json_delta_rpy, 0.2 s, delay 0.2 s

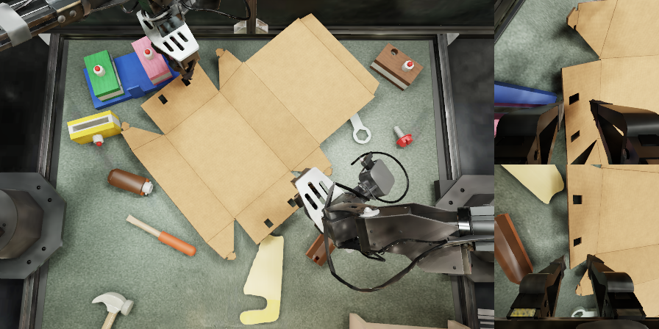R 43 -104 70, 24 20 -95, 72 62 31, 27. L 307 137 69, -21 -19 -96, -74 -61 28, 27. Camera -1 2 712, 18 1 -98, 1 -100 0

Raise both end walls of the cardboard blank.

{"right": {"position": {"x": -0.1, "y": -0.4, "z": -0.3}, "grip": 0.45}, "left": {"position": {"x": 3.5, "y": 0.6, "z": -0.5}, "rotation": {"roll": 0.1, "pitch": 0.7, "yaw": 0.2}, "grip": 0.45}}
